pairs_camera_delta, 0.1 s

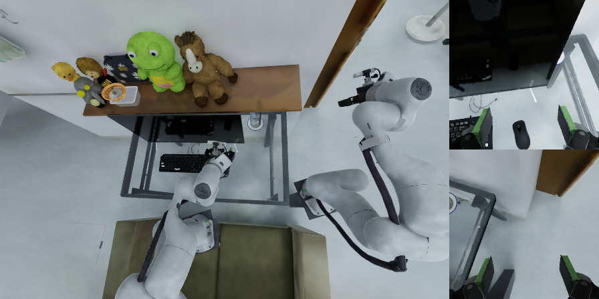R 600 -241 910, -1 -17 99, 95 -32 -5, 88. L -11 -7 1004, 21 -50 84, 98 12 -18, 88. Camera 1332, -15 -29 -94

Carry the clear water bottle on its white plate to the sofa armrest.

L: position x=+90 y=-2 z=+21 rotation rx=+6.1 ry=+1.0 rz=-1.8
